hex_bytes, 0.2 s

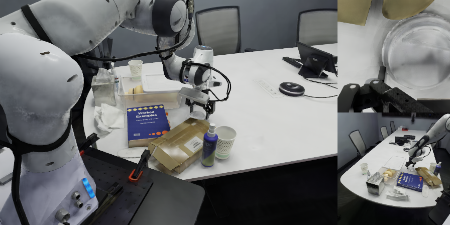R 149 662 931, 2 100 1, -82 1 57, 84. Camera 674, 0 57 82, 100 0 0

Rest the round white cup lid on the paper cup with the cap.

7F67F76B580080080080F
